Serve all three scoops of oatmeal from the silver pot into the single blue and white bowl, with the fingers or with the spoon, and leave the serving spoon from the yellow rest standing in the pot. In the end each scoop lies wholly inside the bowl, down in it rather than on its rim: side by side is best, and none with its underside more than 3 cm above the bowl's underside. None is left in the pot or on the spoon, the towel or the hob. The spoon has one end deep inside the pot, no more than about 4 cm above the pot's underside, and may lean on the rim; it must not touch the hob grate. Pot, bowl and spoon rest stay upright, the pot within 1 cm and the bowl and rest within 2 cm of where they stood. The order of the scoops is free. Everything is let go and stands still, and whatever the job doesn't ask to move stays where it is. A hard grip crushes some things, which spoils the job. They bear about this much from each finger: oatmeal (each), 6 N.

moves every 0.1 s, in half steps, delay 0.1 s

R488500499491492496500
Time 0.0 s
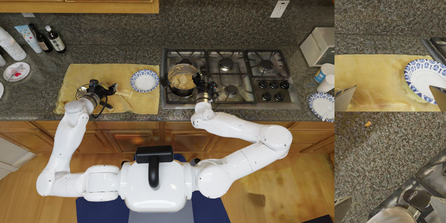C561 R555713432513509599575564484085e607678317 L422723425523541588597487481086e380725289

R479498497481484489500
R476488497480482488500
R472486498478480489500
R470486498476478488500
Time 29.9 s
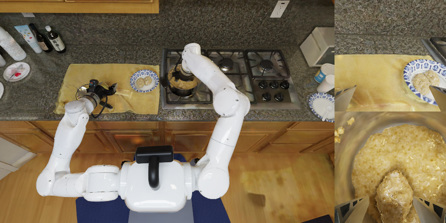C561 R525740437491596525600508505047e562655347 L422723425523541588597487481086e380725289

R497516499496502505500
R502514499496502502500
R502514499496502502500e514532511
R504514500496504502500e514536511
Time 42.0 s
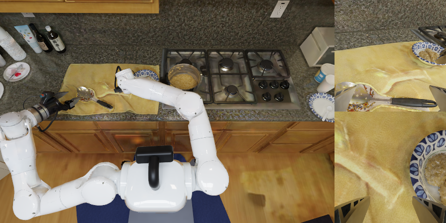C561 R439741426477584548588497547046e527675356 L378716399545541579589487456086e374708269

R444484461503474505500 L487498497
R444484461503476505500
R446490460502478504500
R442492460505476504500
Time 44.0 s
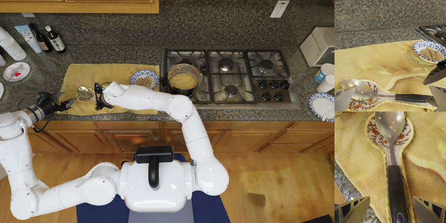C561 R407746405450580534557500582046e517676353 L376716399545541579589487456086e374706269

hold
hold
hold
hold
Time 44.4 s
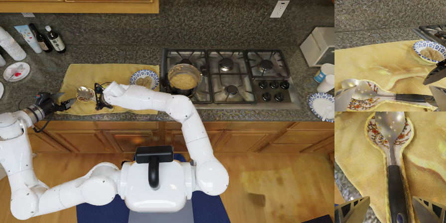C561 R407746405450580534557500582046e517676353 L376716398545541579589487456086e374706269

hold
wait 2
R501520506500494500500
R503534510500490500500
R506534512500492500500
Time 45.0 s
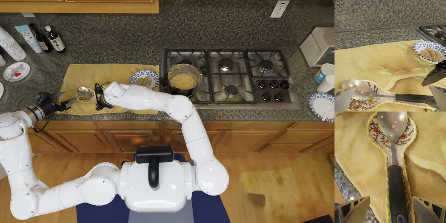C561 R407750405449580532553500585046e517677353 L376716399545541579589487456086e374706269

R503526510500494500500
R504522512
R502520508500498500500
R499514503
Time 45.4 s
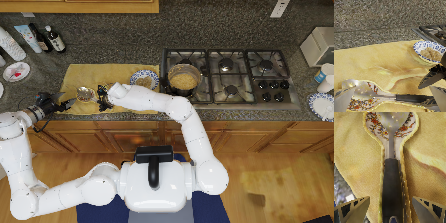C561 R407754407448580530550500586046e517680354 L376716399545541579589487456086e374706269

R499512503
R496512502
R497512499
R498510501500500500460
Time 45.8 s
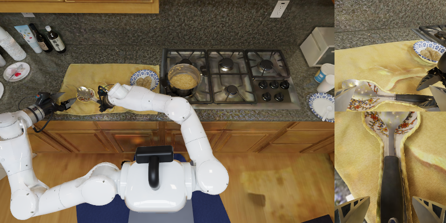C561 R407757407448580530550500586046e516681354 L376716399545541579589487456086e374706269

R498510501500500500460
R498506501500500500468
R499502498500498500475
R499502498500498500475
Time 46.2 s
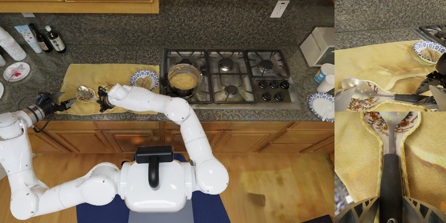C561 R406757408448580530550500587026e516682354 L376716399545541579589487456086e374706269

R501502497500500500475
hold
hold
hold
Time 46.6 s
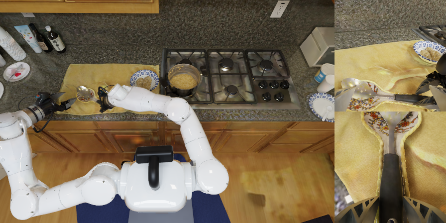C561 R407758408448580531550499587026e516681354 L376716399545541579589487456086e374706269

hold
R502474499
R504450500
R523420506501504502490
R547408509502506504490
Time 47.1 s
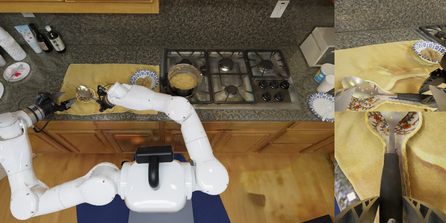C561 R409751406449581529550501586026e520677354 L376716399545541579589487456086e374706269

R560424512504506503490
R565446509503508501490e564450501
R563458504501508502490e559452497
R565460509503508501490
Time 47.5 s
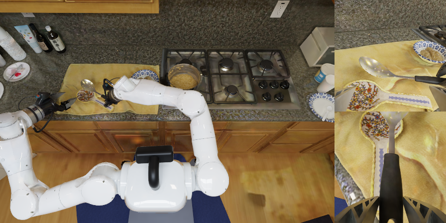C561 R421739406449580532554501584026e532668355 L376716399545541579589487456086e374706269

R565464509502506499490
R558466508503506501490
R540474509
R530476505503504501490e526474489
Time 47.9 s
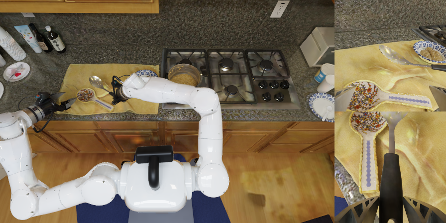C561 R433734407451580534557500582026e542663354 L376716399545541579589487456086e374706269

R527476504e520472487
R527478509503504501490
R522484509
R517486507
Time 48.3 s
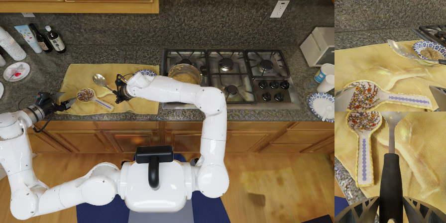C561 R438731407451580535559501581026e547659352 L376716399545541579589487456086e374706269

R516486505
R514486506500504500490
R514488506e506480490
R515486508e508480489
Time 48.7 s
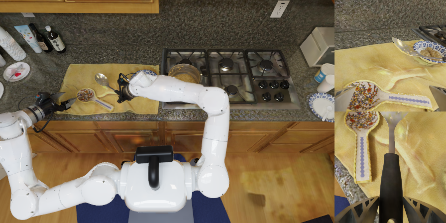C561 R440730407452580534559501580026e548658351 L376716399545541579589487456086e374706269

R511488508
R504492507
R500494504
R500494504
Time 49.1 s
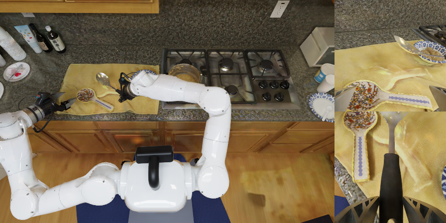C561 R442729407452580535560501580026e549656350 L376716399545541579589487456086e374706269

R500494504
R500494504
R500494504
R502496504
R502498504
hold
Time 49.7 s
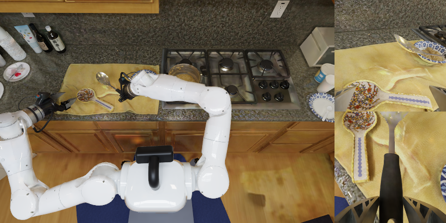C561 R442729408452580535560501580026e551656350 L376716399545541579589487456086e374706269

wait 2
R530490501502504499490
R558482500502506499490
R546486501
R547488500498506501490
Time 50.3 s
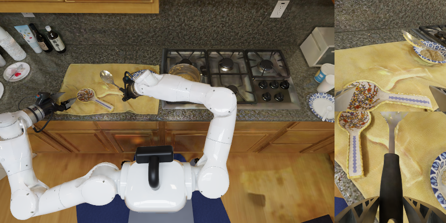C561 R450726408453580538563500578026e557654347 L376716399545541579589487456086e374706269

R561486496497506499490
R572478501499508498490e552478469
R545486500e528480477
R545488500500504500490
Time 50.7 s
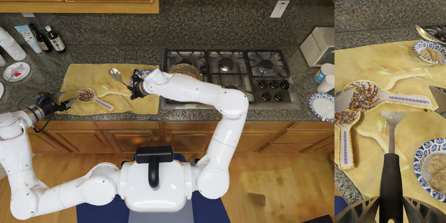C561 R460723408455580539566500575026e565652344 L376716399545541579589487456086e374706269

R559488497497506499490
R572482501497508499490
R546488501
R547492500500506500490e528486475
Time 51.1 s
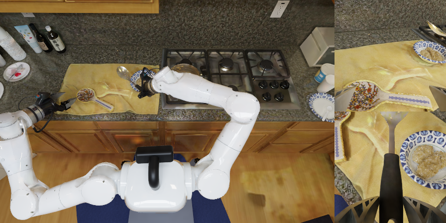C561 R472720408457581540569500573026e572650339 L376716399545541579589487456086e374706269

R562492498499506498490e533484468
R573486503496508497490
R546492501
R546492501497504499490
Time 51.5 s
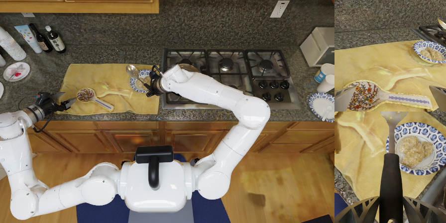C561 R483718409460582541572500570026e579648333 L376716399545541579589487456086e374706269

R560496499496506497490
R575492507499508498490e533492463
R547496503e516486469
R549496504496506497490
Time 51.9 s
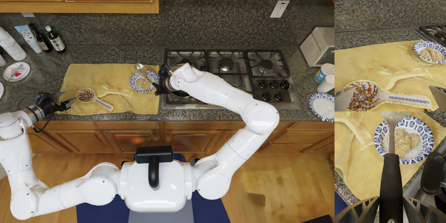C561 R496716409463583541574500567026e585648328 L376716399545541579589487456086e374706269

R562498502495506496490
R573494507496508497490
R547496503
R547498505497506499490e507486474
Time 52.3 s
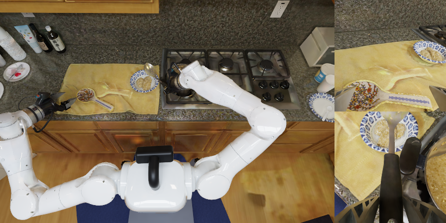C561 R506716410466585541577500564026e588648324 L376716399545541579589487456086e374706269

R563500504495506498490e507482470
R577498510495508496490
R548498507496504497490
R546498506496504497490
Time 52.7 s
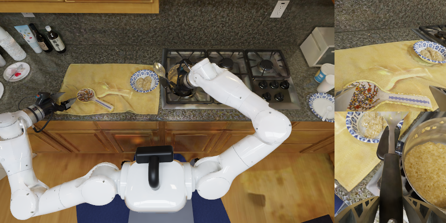C561 R519716410469587539579501561026e591647319 L376716399545541579589487456086e374706269

R561500505495506496490e502486477
R573498507496508497490e502482472
R552498505498506496490
R548506507490506494490
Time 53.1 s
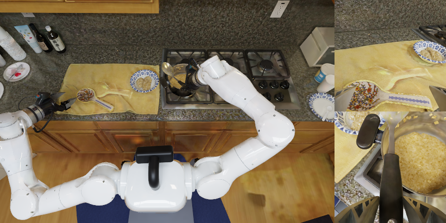C561 R530715411472588538581500558026e590645317 L376716399545541579589487456086e374706269

R560512512484506490490
R570512518485510488490
R553520520477508482490e401446535
R535528525471506479490e365452562
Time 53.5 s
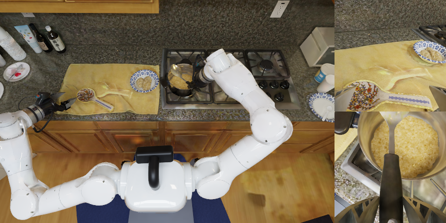C561 R540718413479594526584504555026e581640320 L376716399545541579589487456086e374706269

R523520519483504484490
R514522518486504487490
R504524516482504487490e414506551
R501528515482502487490e408512554
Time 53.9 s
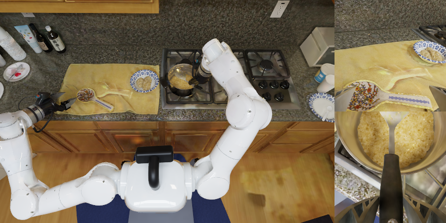C561 R542722417488598513585503552026e564636329 L376716399545541579589487456086e374706269

R505516511493500490490
R506514508496500493490
R500514504495500496490
R497518504494500496490e455506516
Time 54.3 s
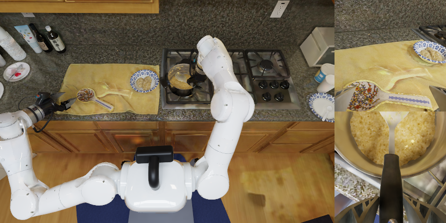C561 R542726419493599508585502552026e552638335 L376716399545541579589487456086e374706269

R497516504e447506516
R505514504497502495490
R502514504495502496490
R499510503496500497527
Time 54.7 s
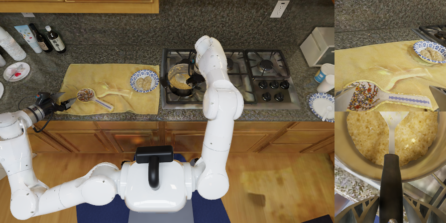C561 R542728420495600506586502552028e546639337 L376716399545541579589487456086e374706269

R500506500499500498527e464502505
R502504499499500498522e467500501
R505502497
hold
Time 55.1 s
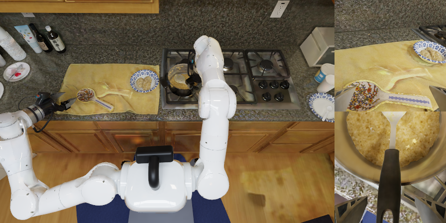C561 R542728420495600506585501552051e543639338 L376716399545541579589487456086e374706269

hold
hold
hold
hold
hold
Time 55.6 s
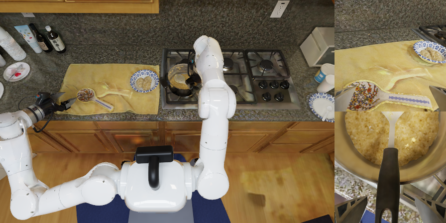C561 R542728420496600505585501552051e543639338 L376716399545541579589487456086e374706269

hold
hold
R504468495500500500516
R507438492500500500516
R514424493503502501526
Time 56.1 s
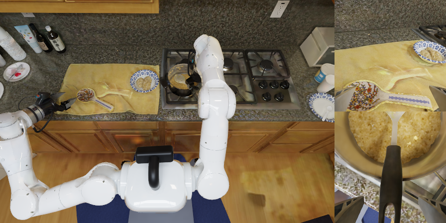C561 R542723418495600504585502552066e542639337 L376716399545541579589487456086e374706269

R517428489502502499519e479484481
R512458494502500499510e478490489
R509486500
hold
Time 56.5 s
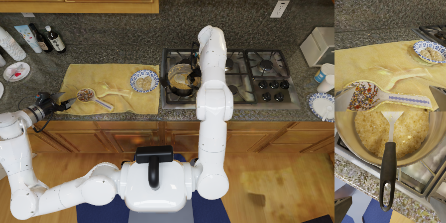C561 R544714417495600505585502552084e540636335 L376716399545541579589487456086e374706269

hold
hold
hold
hold
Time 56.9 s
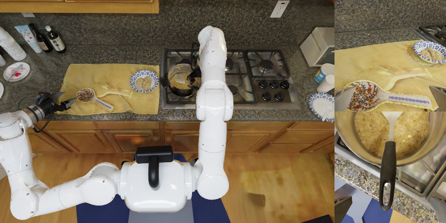C561 R544714417495600505585502552084e540636335 L376716399545541579589487456086e374706269

hold
hold
hold
hold
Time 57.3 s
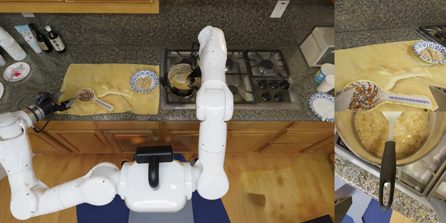C561 R544714417495600505585501552084e540636335 L376716399545541579589487456086e374706269

hold
hold
hold
hold
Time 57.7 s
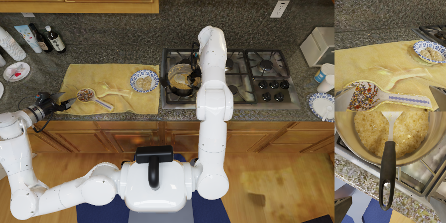C561 R544714417495600505585501552084e540636335 L376716399545541579589487456086e374706269

done
